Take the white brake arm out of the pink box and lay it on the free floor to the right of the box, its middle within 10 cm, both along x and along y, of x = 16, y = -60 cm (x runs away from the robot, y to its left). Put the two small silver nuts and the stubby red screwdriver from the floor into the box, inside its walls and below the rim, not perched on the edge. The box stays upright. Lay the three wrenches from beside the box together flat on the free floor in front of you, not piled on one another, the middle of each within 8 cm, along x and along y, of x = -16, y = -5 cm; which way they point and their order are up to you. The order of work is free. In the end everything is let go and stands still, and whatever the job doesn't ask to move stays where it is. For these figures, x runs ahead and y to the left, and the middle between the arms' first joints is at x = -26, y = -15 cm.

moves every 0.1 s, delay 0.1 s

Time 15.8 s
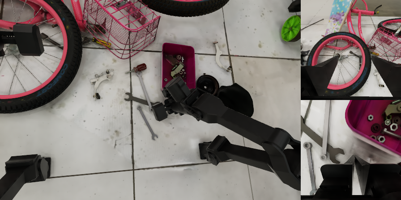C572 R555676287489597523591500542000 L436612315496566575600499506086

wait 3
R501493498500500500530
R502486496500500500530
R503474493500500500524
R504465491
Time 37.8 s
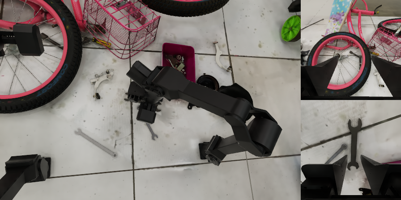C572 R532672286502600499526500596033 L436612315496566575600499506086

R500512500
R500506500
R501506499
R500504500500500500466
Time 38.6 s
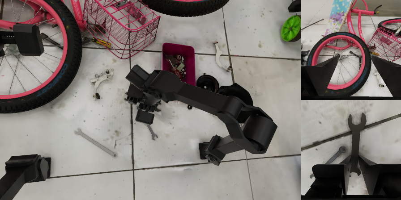C572 R532676286503600499526500597014 L436612315496566575600499506086

R500500500500500500486
hold
hold
hold
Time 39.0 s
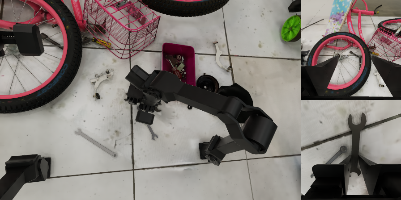C572 R532676286503600499526500597014 L436612315496566575600499506086

R499491500
R499483499
R487475490500503501490
R478473481500505500490
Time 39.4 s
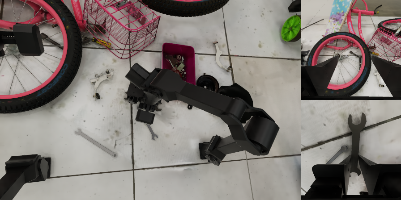C572 R531671285503600499527500596014 L436612315496566575600499506086

R461481468500509500490
R450492458499512500490
R444498453499514501490
R445498453499514501490
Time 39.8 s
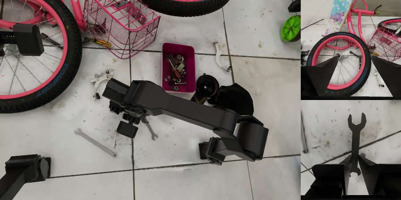C572 R512665269502600499541500591014 L436612315496566575600499506086

R450504459500512500490
R455511464500510500490
R472518477500506500490
R486522488500503500490
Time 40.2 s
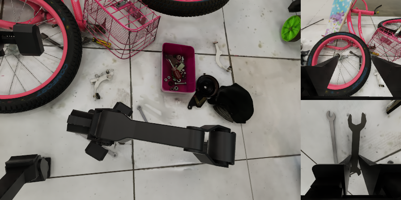C572 R495669254501600499554500584014 L436612315496566575600499506086

R496519498
R499515499
R501507500499500500516
R500503500499501500515
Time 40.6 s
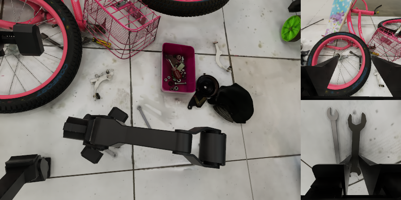C572 R494675254501600499554500584015 L436612315496566575600499506086

R500501500500500499514
hold
hold
hold
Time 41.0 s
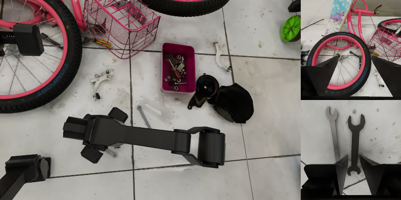C572 R494675254502600499554500584029 L436612315496566575600499506086

hold
R503492500
R504483501
R522476507500506500500
R540473512500513501500
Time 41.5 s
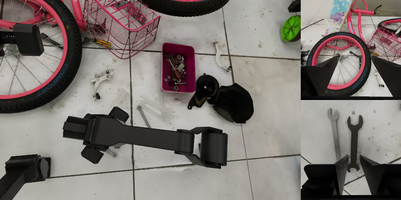C572 R498670254502600498555500583029 L436612315496566575600499506086

R558479516500522500500
R567485517500528500500
R565492516499526500500
R559496515499523500500
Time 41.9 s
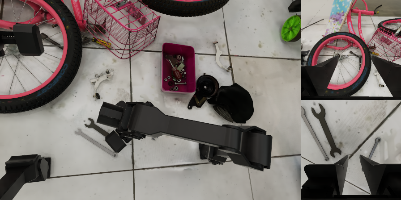C572 R522663262501600498581500559029 L436612315496566575600499506086

R539501511500513500500
R523506506500507500500
R508504502
R503502501
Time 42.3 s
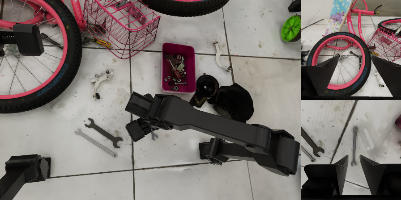C572 R533664266501600498588500548029 L436612315496566575600499506086

R499499500
hold
R499508500
R499517501
R500525501
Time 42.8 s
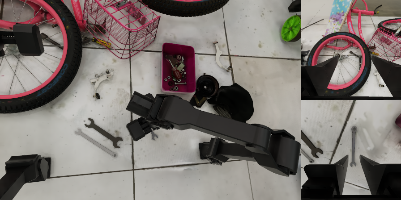C572 R533667266501600498588500548029 L436612315496566575600499506086

R500528501
R500521501
R499512500
R499506500
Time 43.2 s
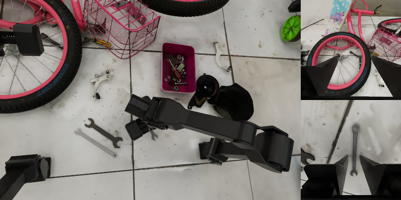C572 R533675266500600498588500548029 L436612315496566575600499506086

R501506499
R500503500500500500471
R500502500500500500471
R500500500500500500486
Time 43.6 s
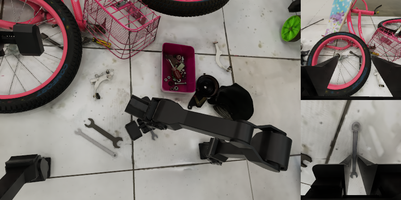C572 R533676266501600498588500548008 L436612315496566575600499506086

R500500500500500500492
R500500500500500500492
R501501500500500499492
R500492500
R498484500
R482476500500494501492
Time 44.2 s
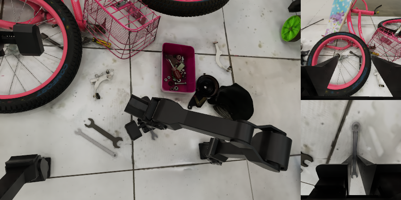C572 R533674266501600498587500549008 L436612315496566575600499506086

R467472501500488501492
R446479501501478501492
R437490500501471500492
R437503500501472500492
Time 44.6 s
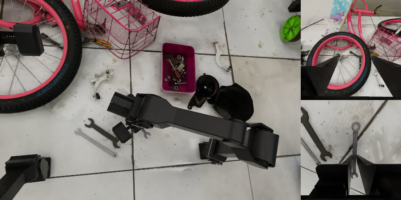C572 R514666265501600498571500570008 L436612315496566575600499506086

R445511502500477500492
R466517501500487500492
R482518500500494500492
R494515500
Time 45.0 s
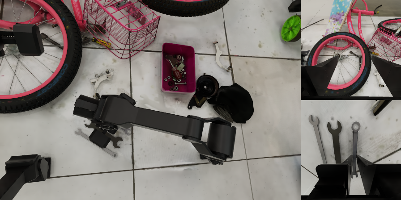C572 R499672265502600499554500584008 L436612315496566575600499506086

R497512500
R499505500500500501514
R500503500500500500514
R500500500500500500513
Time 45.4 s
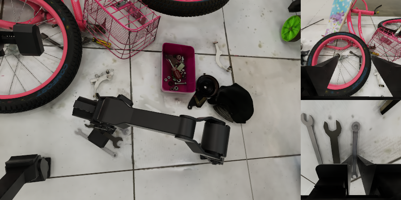C572 R499676265502600499554500584024 L436612315496566575600499506086

hold
hold
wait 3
R501491500
R502482500
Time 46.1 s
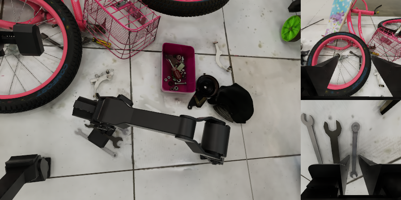C572 R498675265501600499554500584021 L436612315496566575600499506086

R512466497
R522455493
R538450488
R548451485
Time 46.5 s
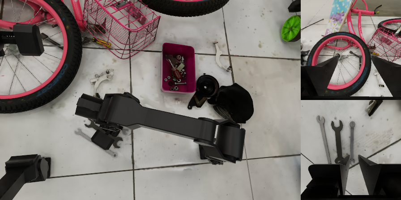C572 R507658263501600499554500584021 L436612315496566575600499506086

R551458485
R549464486
R535475489
R523483492
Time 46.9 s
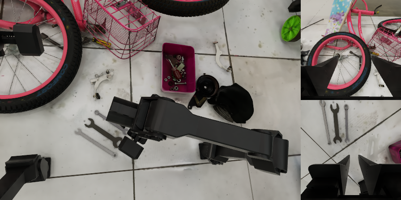C572 R525643258501600499554500584021 L436612315496566575600499506086

R510493497
R504498499
hold
hold
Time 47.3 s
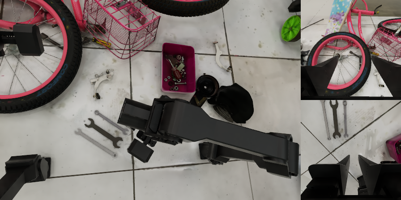C572 R527641257501600499554500584021 L436612315496566575600499506086

hold
hold
hold
hold
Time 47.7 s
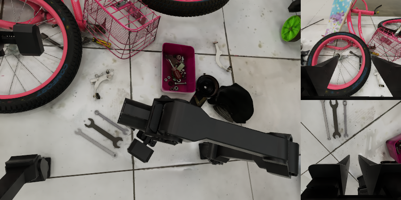C572 R527641257501600499554500584021 L436612315496566575600499506086

hold
hold
hold
hold
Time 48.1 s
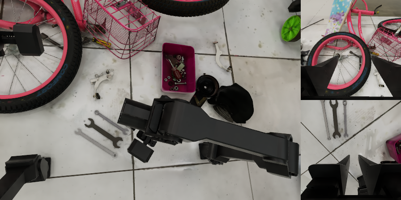C572 R527641257501600499554500584021 L436612315496566575600499506086

hold
hold
hold
hold
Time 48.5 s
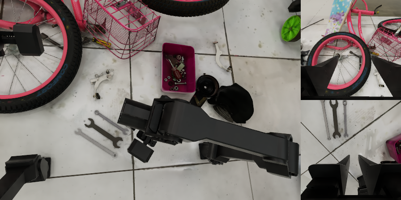C572 R527641257501600499554500584021 L436612315496566575600499506086

done
